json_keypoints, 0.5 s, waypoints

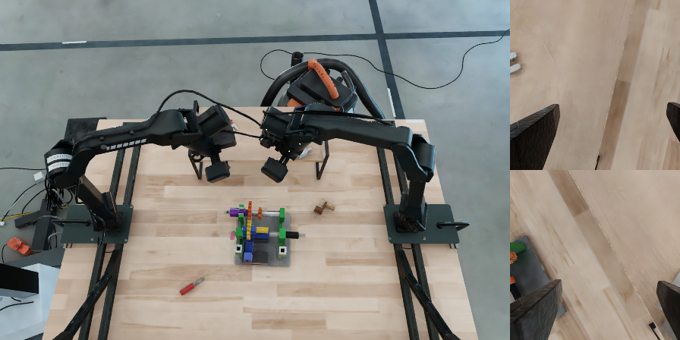R 141 -62 196, 12 28 -95, 86 -51 -4, 67. L 157 100 194, 19 -38 -91, -96 -24 -11, 77. Camera -295 -10 1042, 43 2 -90, 0 -100 -2
{"right": {"points": [126.3, -95.4, 309.8, 103.7, -39.7, 197.1, 178.8, -84.3, 193.9]}, "left": {"points": [134.0, 145.0, 302.2, 110.5, 87.9, 188.4, 204.2, 111.6, 198.7]}}

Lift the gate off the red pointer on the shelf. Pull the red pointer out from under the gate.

{"right": {"points": [252.4, -115.3, 328.3, 253.0, -50.7, 218.1, 299.0, -125.0, 209.7]}, "left": {"points": [271.9, 122.4, 326.6, 240.6, 76.8, 209.4, 326.1, 125.0, 208.9]}}
